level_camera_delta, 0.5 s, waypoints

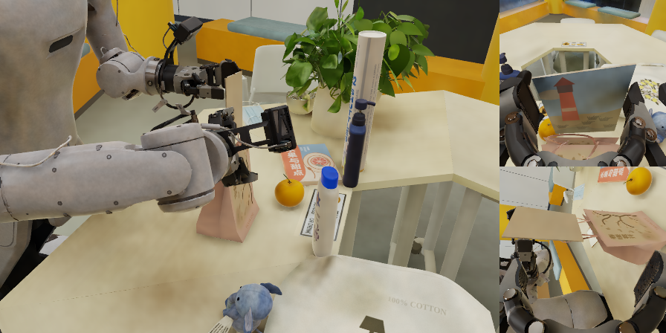R -20 361 680, 28 34 90, 23 89 -40, 121. L -37 305 834, 96 -1 -28, -28 0 -96, 93. Camera 656, 0 51 86, 100 0 0

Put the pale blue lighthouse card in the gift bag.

R500500500500500500500 L500558504502500500460
